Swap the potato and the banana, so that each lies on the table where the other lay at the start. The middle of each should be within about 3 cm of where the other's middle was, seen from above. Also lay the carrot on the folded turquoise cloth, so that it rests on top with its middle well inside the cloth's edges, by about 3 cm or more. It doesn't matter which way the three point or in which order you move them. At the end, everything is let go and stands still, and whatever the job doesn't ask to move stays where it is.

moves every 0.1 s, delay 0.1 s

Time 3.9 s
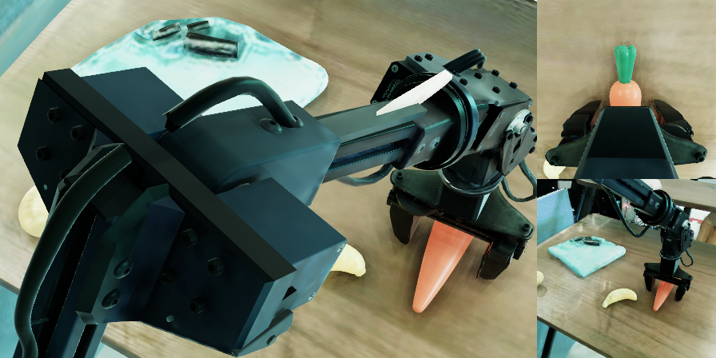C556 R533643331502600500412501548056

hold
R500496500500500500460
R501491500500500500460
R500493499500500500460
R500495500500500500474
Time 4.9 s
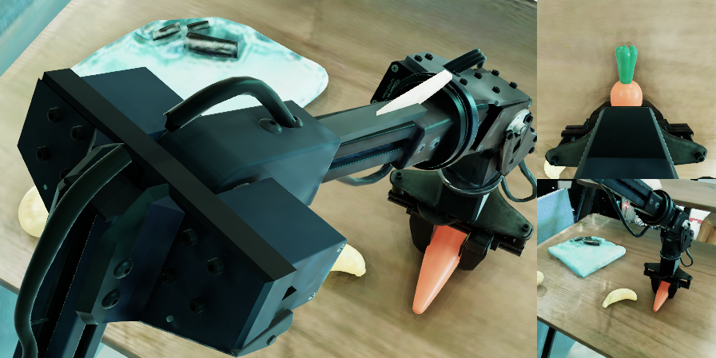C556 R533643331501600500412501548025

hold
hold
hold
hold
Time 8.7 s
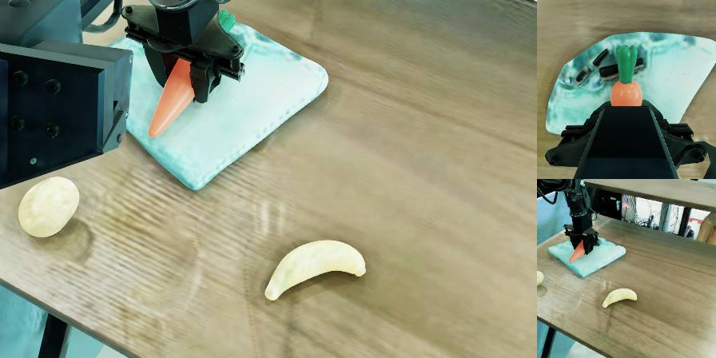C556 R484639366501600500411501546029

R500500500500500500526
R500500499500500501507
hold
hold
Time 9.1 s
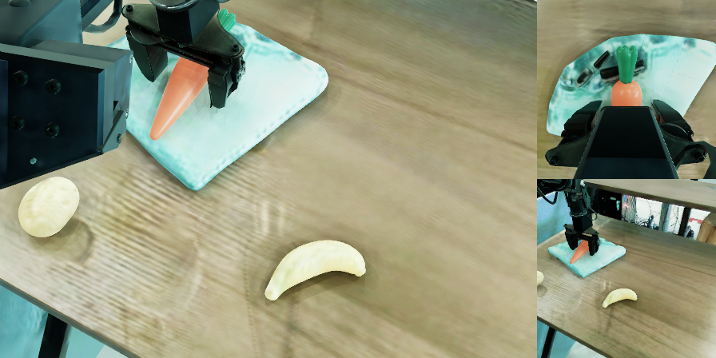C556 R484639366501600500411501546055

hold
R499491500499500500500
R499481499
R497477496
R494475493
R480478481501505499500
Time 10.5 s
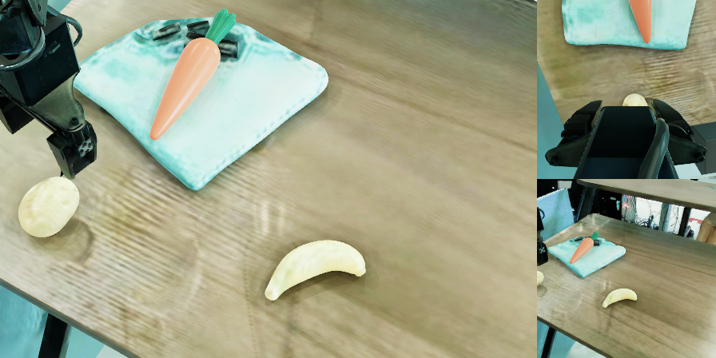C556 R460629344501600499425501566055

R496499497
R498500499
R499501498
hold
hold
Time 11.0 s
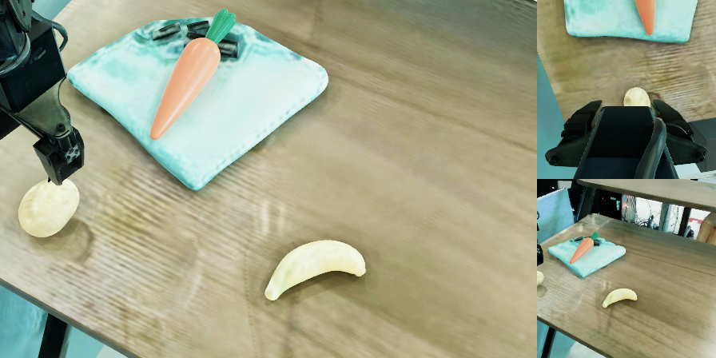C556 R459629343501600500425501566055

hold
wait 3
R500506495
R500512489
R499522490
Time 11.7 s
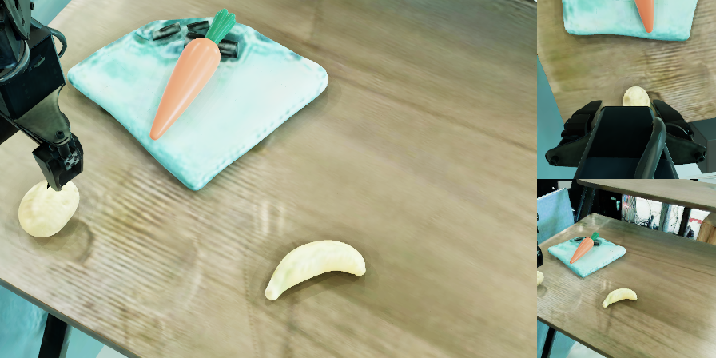C556 R459631341501600500425500566055

R499528494
R500526496
R500522496
R500516498
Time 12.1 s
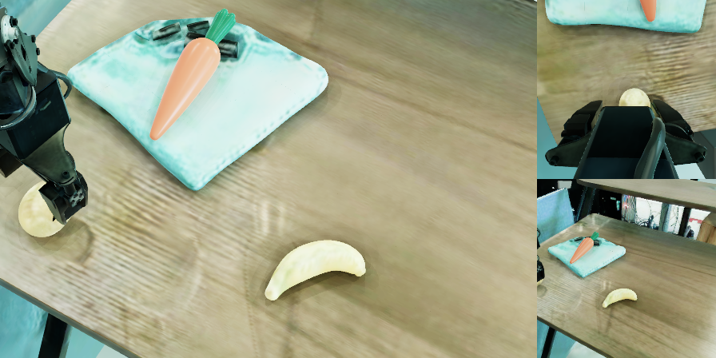C556 R459639341501600503425499566055

R500512499
R500508499
R500505498
R500503498
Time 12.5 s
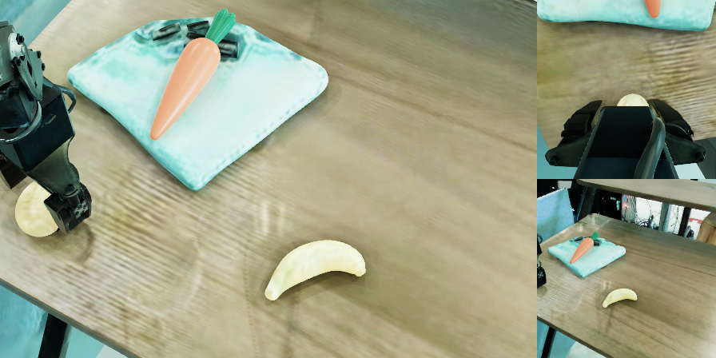C556 R459641341501600502425499566055

R500502499
R500503499
R500502499
R500502499
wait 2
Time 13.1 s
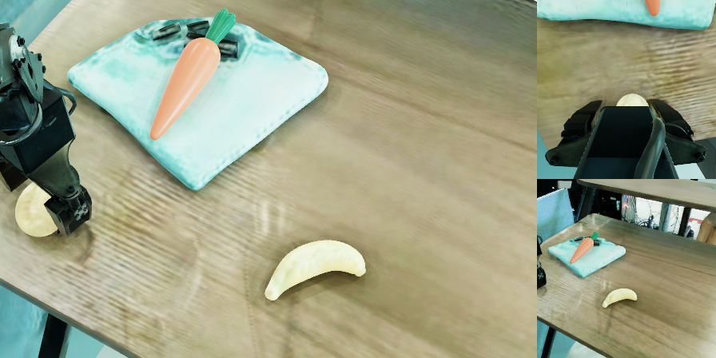C556 R459642340501600501425499566055

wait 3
R500500500500501500460
R500500501501501500460
R500500500500500500460
R500500500500500500465
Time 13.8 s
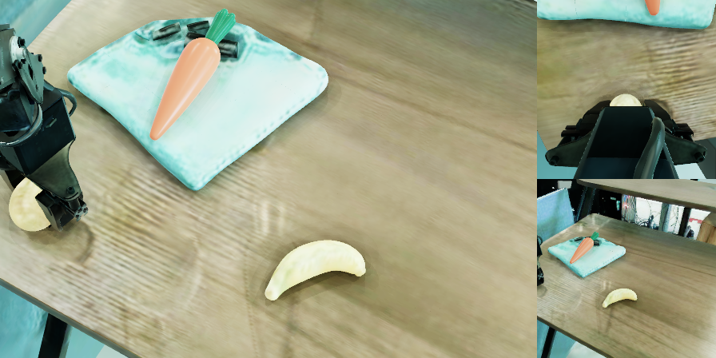C556 R459642341501600502425499566036

R500500499500500500465
R500499500500500500465
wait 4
R500492500
R500483499
R509478501500501500490
R519474506502503500490
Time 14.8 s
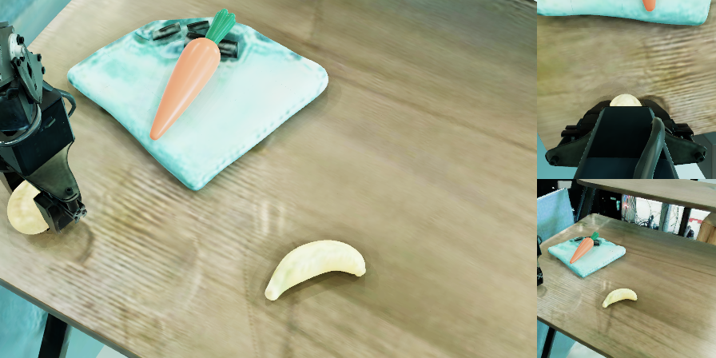C556 R459639339501600499425501566035

R537481509502513500490
R553487512501522500490
R562492513501528500490
R565496512501530499490
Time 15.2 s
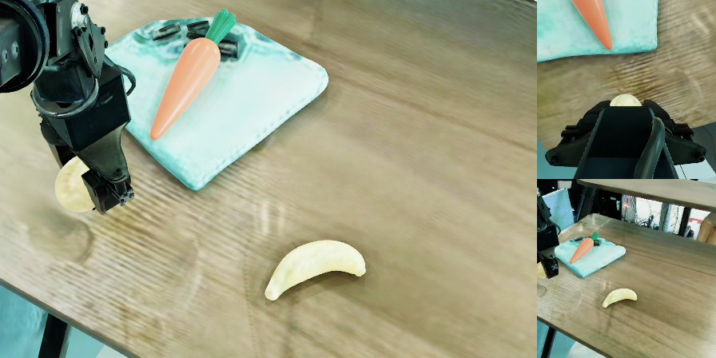C556 R474634342500600501442500582035

R565498510500531499490
R565500509500531500490
R562502508500528500490
R559504507500524500490
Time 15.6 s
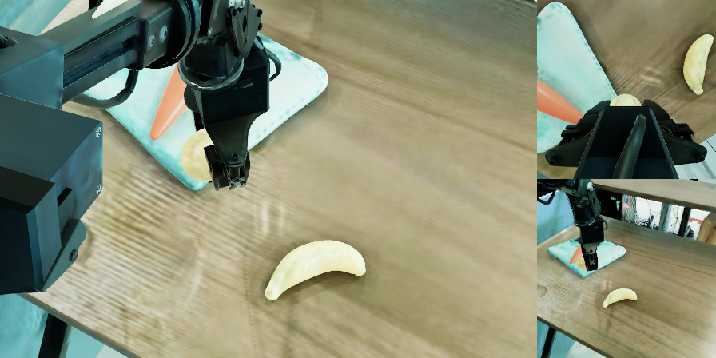C556 R497633345500600501479499598035

R546511504499515500490
R533517502499508500490
R518518500499503500490
R509515501
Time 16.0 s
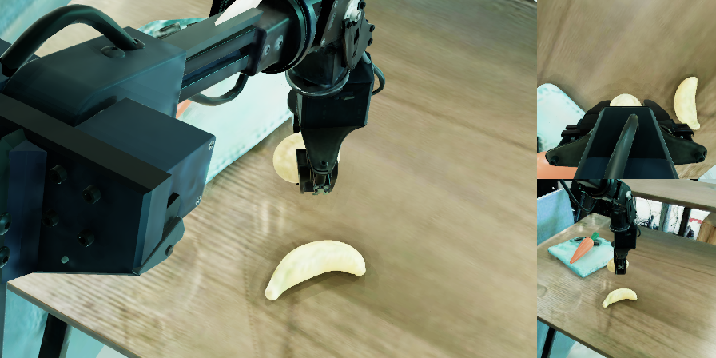C556 R509639346499600499494501600035

R505510501
R504507501
R504503501
R505501501
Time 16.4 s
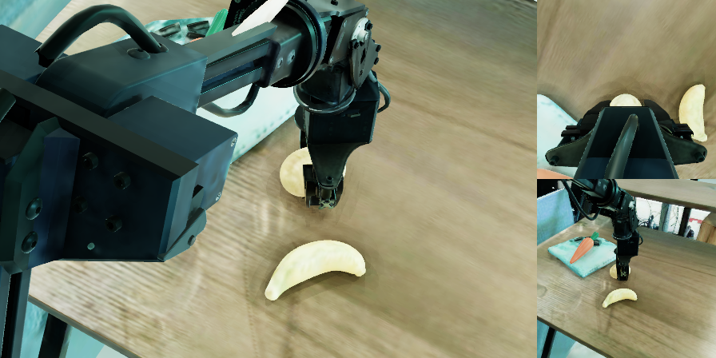C556 R509642346499600499494501600035

R504499501
R504500500
R504499500
R504500501
R503500501
R503500500
R502499500
R502500500
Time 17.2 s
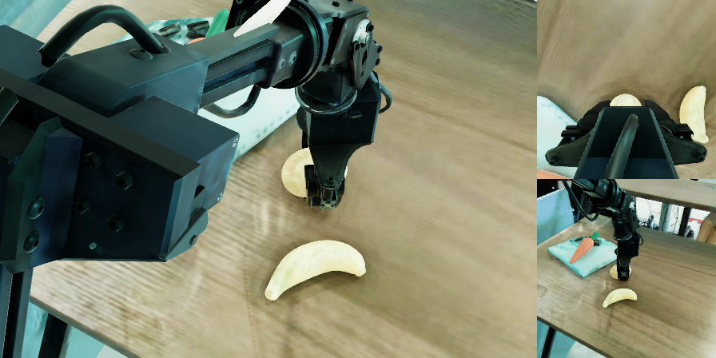C556 R510642346499600500494500600035

hold
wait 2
R500500500500500500522
R500500500500500500522
R500500500500500500518
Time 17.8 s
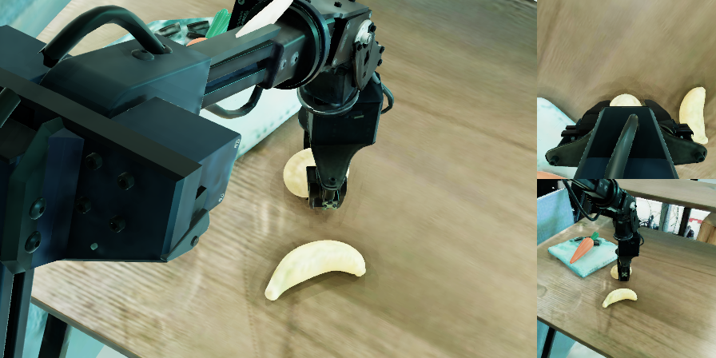C556 R510642346499600499494501600052

hold
hold
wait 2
R500489500
R500479500
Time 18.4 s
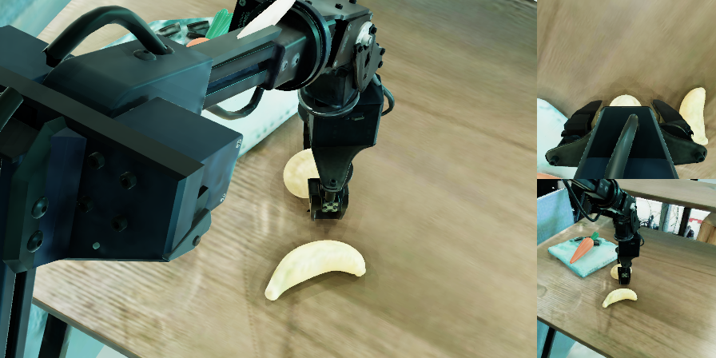C556 R510642346499600500494500600055

R499469493500497500500
R498463485501494500500
R497471470501490500500
R495482457500488500500
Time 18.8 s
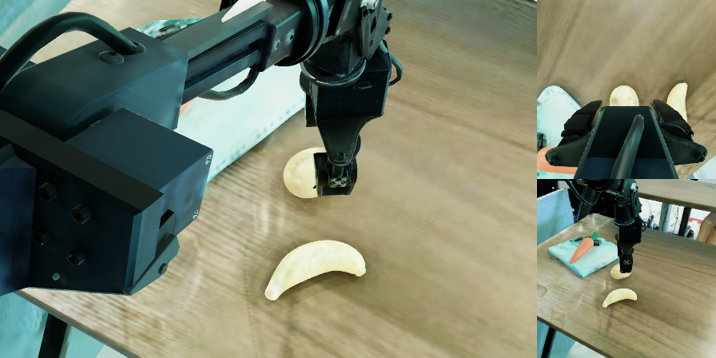C556 R510630342501600502486498599055

R496492462499493500500
R497496474500497500500
R499498487
R499500494
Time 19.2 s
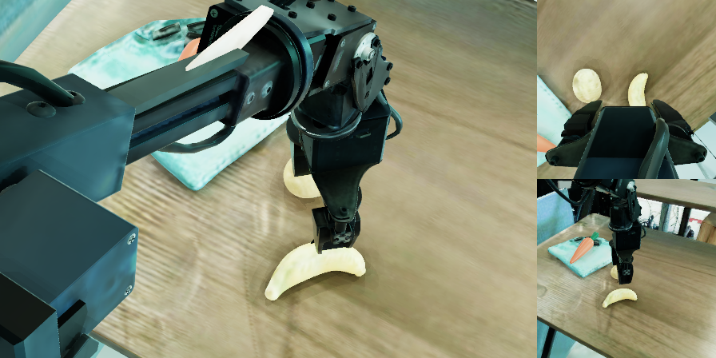C556 R509629331500600500479500598055

R499500498
R497500497
R498500498
R498500498
hold
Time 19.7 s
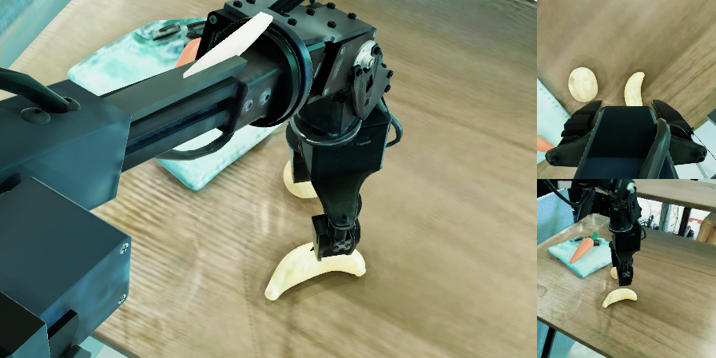C556 R509629330500600500479500598055

hold
hold
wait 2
R499508497
R498515495
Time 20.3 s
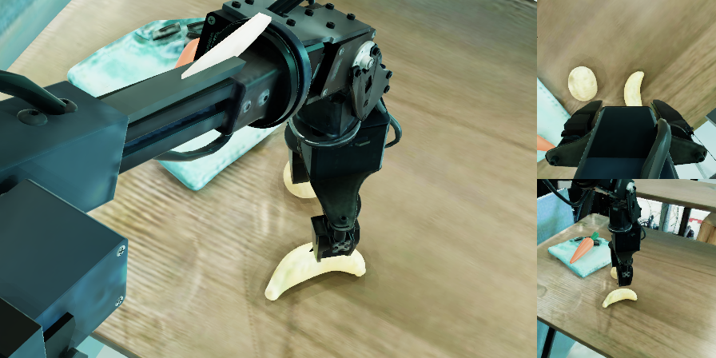C556 R508630330501600501478499598055

R498524495
R499530497
R499528497
R498523497
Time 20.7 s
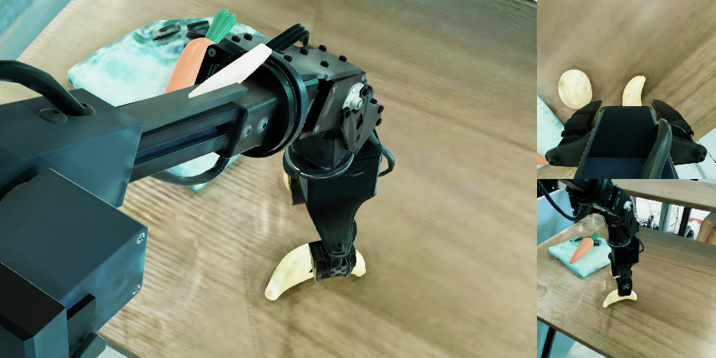C556 R508638329502600502478499597055

R499516498
R500511499
R499507499
R499505499
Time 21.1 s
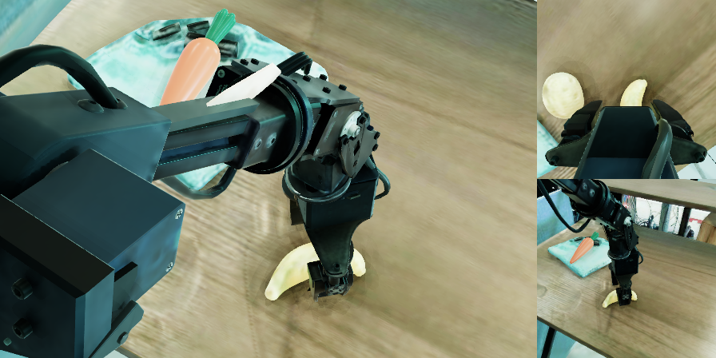C556 R508642329502600501478499597055

R500503499
R500503499
R499503500
R500503499
hold
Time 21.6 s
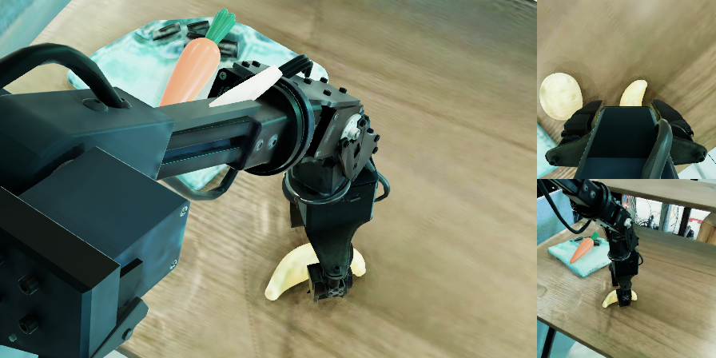C556 R508642329501600501478499597055

hold
hold
hold
R500500500500500500460
R500500500500500500460
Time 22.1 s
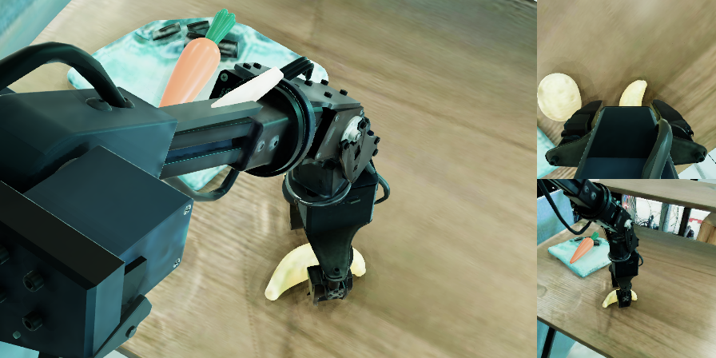C556 R508643329501600501478500598042

R500499501500500500460
R500499500500500500477
R500500500500500500478
R500500500500500500479
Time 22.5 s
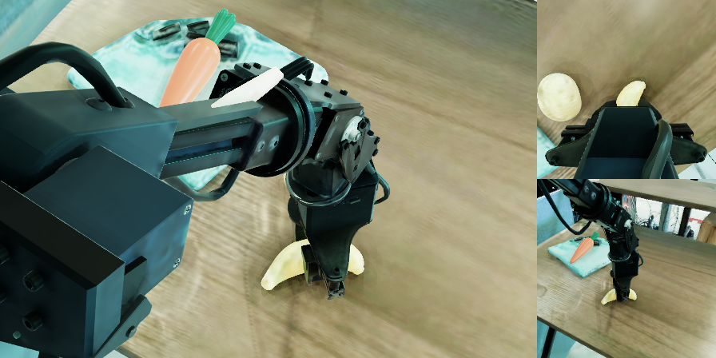C556 R508642329501600500478500598022

R500500500500500500479
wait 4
R499491500
R499483500
R486480503
R473480507501501500490
R454486512501503500490
R440492514500505500490
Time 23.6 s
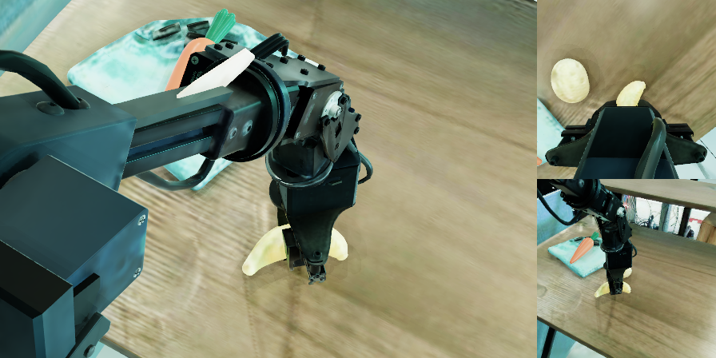C556 R501637331501600501482499598022

R433496515500504500490
R432497515500503500490
R434499514500503500490
R435500513500503500490
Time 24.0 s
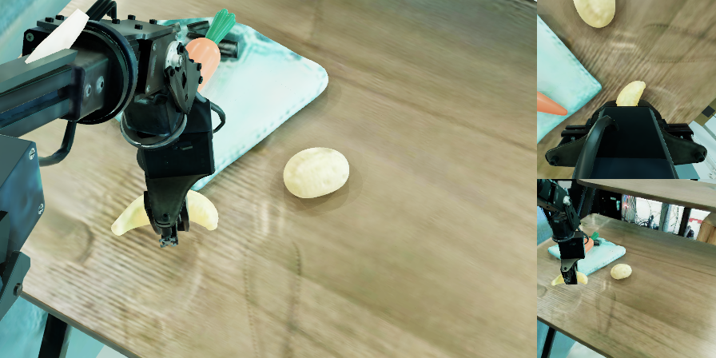C556 R477637337501600500492500600022

R446504511
R456508508500499500490
R474512506
R486514503
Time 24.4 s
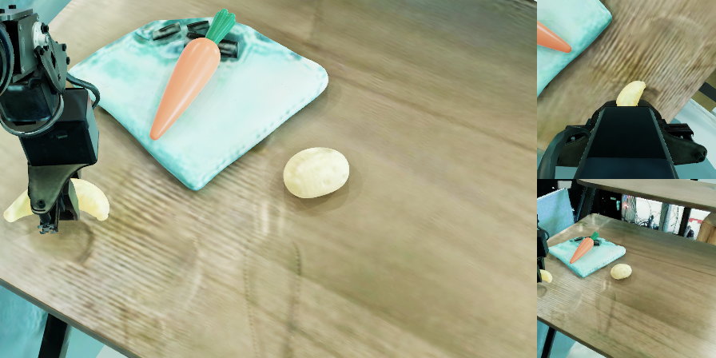C556 R461639339501600499493501600022

R494512502
R496509502
R497505501
R497501501
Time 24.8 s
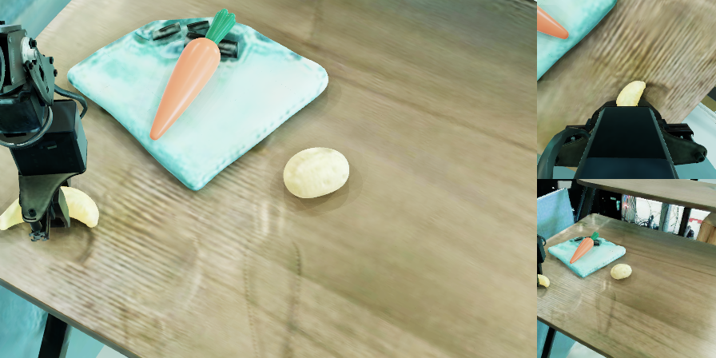C556 R460642340501600500493500600022

R497500502
R497500501
R497501501
R497501501
R497501500
R498501500
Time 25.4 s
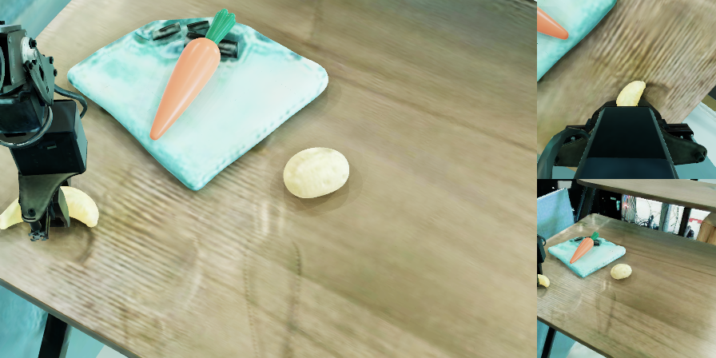C556 R460642340501600500494500600022

R498500501
hold
hold
hold
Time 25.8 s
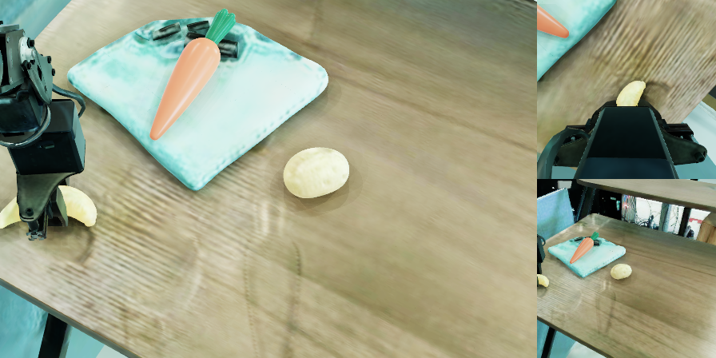C556 R460642340501600500494500600022

hold
hold
R500500500500500500535
R500500500500500500535
R500500500500500500528
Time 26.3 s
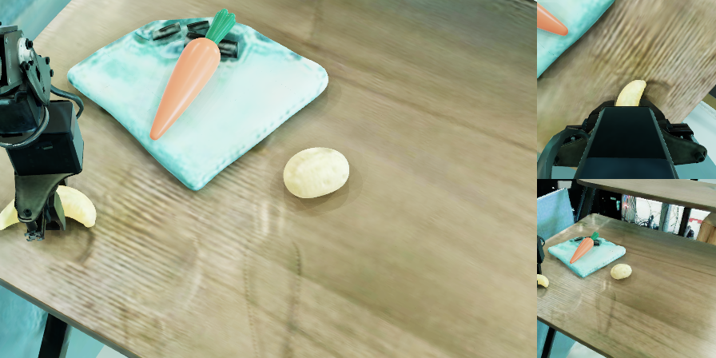C556 R459643340500600499493501600047

R502498500501500500508
R502498501
R502499500
R502499500
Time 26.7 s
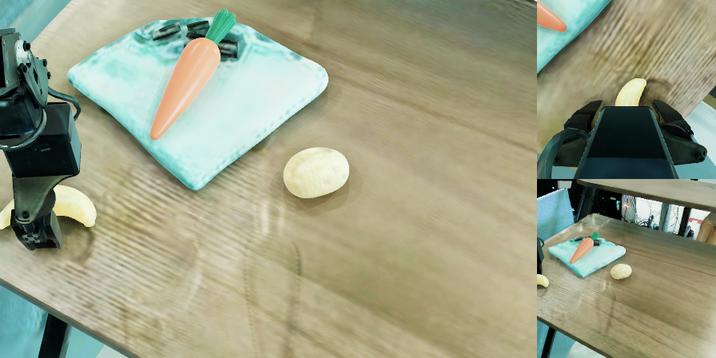C556 R459643340500600500493500600055

R501489500
R501479500
R506471501
R511464503
R530470506501496500500
R549479508501493500500
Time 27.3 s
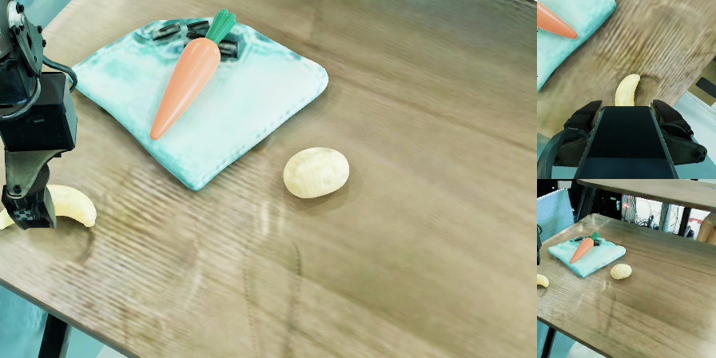C556 R462632341500600499490501600055

R562489508500494500500
R567495508500494500500
R566499507500493500500
R566503505498493500500
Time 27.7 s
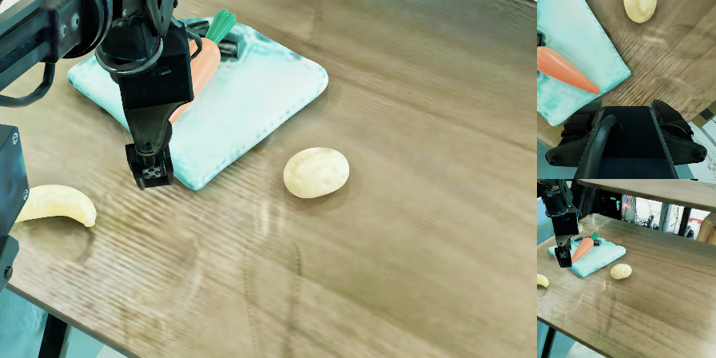C556 R485628345500600502477498597055

R558503504498496500500
R550503502499498500500
R536503500
R525502499
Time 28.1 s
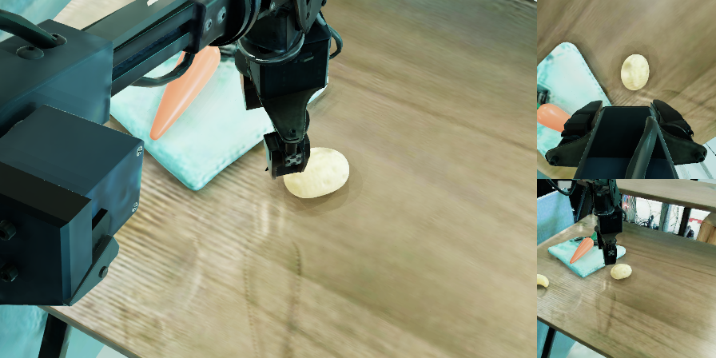C556 R504629346500600503472498596055

R513502498
R506501498
R502500497
R502500498
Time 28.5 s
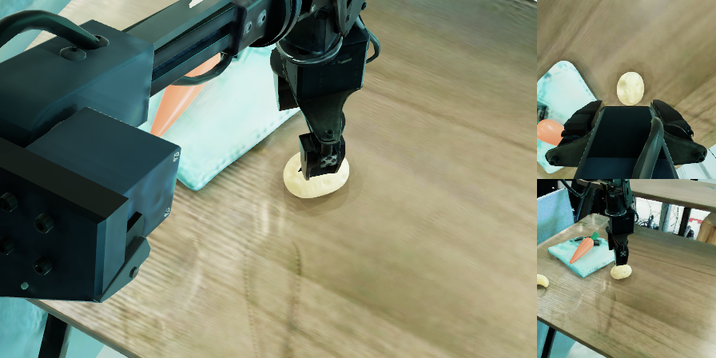C556 R507629346500600502473498596055

R502500498
R502499498
R502500498
hold
hold
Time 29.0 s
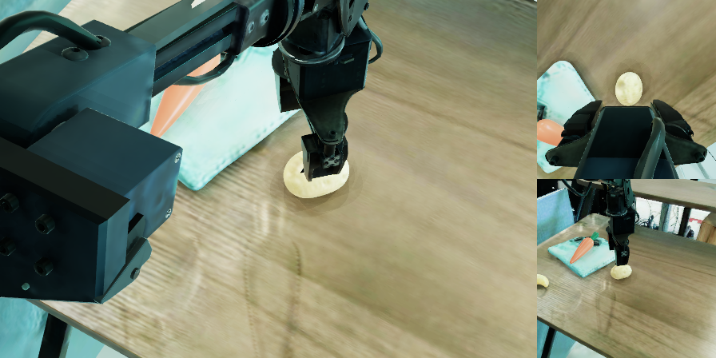C556 R507629346500600501472499596055

hold
R502507500
R505514501
R505523501
R503529501
